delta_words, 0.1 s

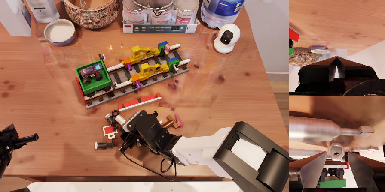R -39 767 269, -59 62 52, -67 0 -75, 37. L -349 634 210, -18 59 79, -97 1 -23, 0. Camera 784, 3 90 44, 100 -3 0

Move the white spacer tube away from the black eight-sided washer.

R down 3 away 1 tipaway 0 close 27 L tipaway 0
